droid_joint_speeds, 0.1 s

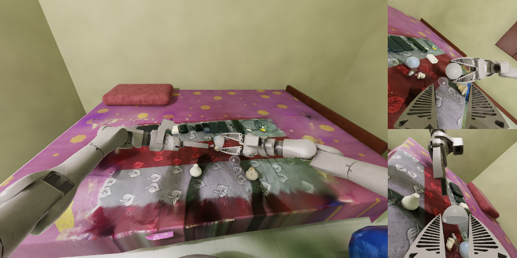R joints -6 -57 -66 -70 18 37 25, 655 -113 137, 52 80 -30, 70 -19 69, 60. L joints 10 32 34 -67 -48 42 -57, 620 -11 147, 21 -93 -31, -74 -36 57, 81. Base. Camera 44 24 615, 84 0 -54, 0 -100 0

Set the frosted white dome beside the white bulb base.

[-0.12, 0.05, 0.01, 0.08, 0.13, 0.12, -0.08, 0.53, 0.01, -0.05, -0.03, 0.08, -0.05, 0.00, -0.01, 0.32, 0.000, 0.000, 0.00]
